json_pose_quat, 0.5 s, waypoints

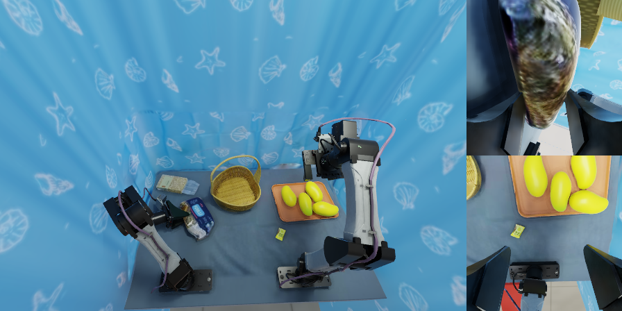R 269 -270 318, 46 0 -89, 1 -100 1, 87. L 251 264 38, 45 -82 -35, 19 -29 94, 43. Camera -122 57 893, 66 -2 -75, -3 -100 1
{"right": {"position": [0.269, -0.270, 0.318], "rotation": [0.002, 0.971, 0.006, 0.239], "gripper": 0.087}, "left": {"position": [0.251, 0.264, 0.038], "rotation": [0.555, 0.792, 0.216, 0.133], "gripper": 0.043}}

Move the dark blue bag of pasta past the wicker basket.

{"right": {"position": [0.268, -0.270, 0.318]}, "left": {"position": [0.247, 0.261, 0.100], "rotation": [0.564, 0.783, 0.210, 0.155], "gripper": 0.000}}
